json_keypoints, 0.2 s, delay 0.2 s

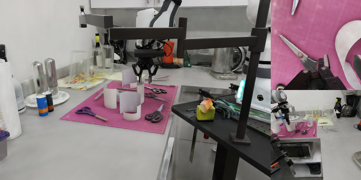R 388 289 109, 0 -1 -100, 40 92 -1, 39. Camera -506 759 413, 86 -40 -33, -42 -91 0
{"arm": {"points": [388.0, 290.9, 228.8, 376.0, 262.1, 109.2, 399.5, 316.7, 108.5]}}

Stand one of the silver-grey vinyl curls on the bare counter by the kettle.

{"arm": {"points": [389.3, 292.5, 202.7, 377.2, 265.0, 82.7, 401.8, 320.1, 82.7]}}
